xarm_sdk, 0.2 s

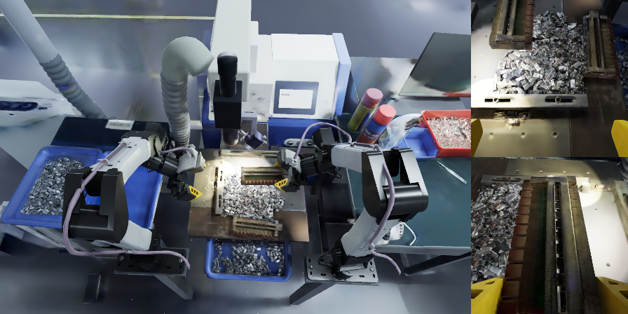R 274 -101 76, 2 82 -57, 100 1 5, 62. L 219 148 130, -1 -77 -63, -100 0 2, 93. Camera -187 22 871, 55 2 -83, 4 -100 0
right.set_servo_cartesian([274.3, -100.8, 75.8, 175.1, -55.4, 94.8])
right.set_gripper_position(560)
left.set_servo_cartesian([218.6, 148.0, 130.0, 178.1, -50.7, -88.4])
left.set_gripper_position(843)

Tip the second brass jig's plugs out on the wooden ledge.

right.set_servo_cartesian([241.6, -42.8, 105.3, 180.6, -60.6, 89.1])
right.set_gripper_position(417)
left.set_servo_cartesian([219.6, 145.8, 135.0, 178.9, -52.1, -89.0])
left.set_gripper_position(850)
